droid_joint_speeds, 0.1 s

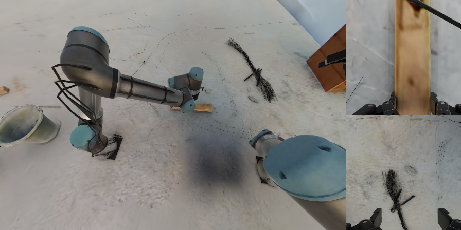R joints 46 -126 110 -94 -69 -42, 377 -558 421, 48 3 -87, -4 100 2, 88. L joints 23 -59 95 -126 -90 23, 376 -22 31, 0 -1 -100, 100 2 0, 53. Camera -118 20 747, 49 10 -87, 14 -99 -3

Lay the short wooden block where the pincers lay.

[0.00, 0.00, 0.00, 0.00, 0.00, 0.00, 0.00, 0.00, 0.02, -0.02, 0.01, 0.00, 0.00, 0.77]
